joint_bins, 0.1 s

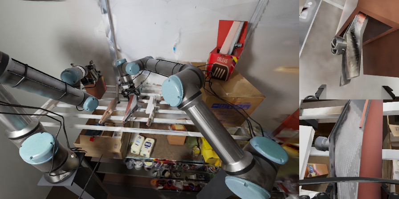R joints 132 -30 39 -82 -92 43, 498 145 39, -18 -22 -96, 0 98 -22, 72. L joints 57 -87 142 -211 -48 -29, 564 473 282, 93 21 -30, -28 94 -22, 87. Camera -253 2 679, 76 2 -65, 2 -100 -1

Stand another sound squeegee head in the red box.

128 128 129 128 128 128 90 128 128 128 128 128 128 254
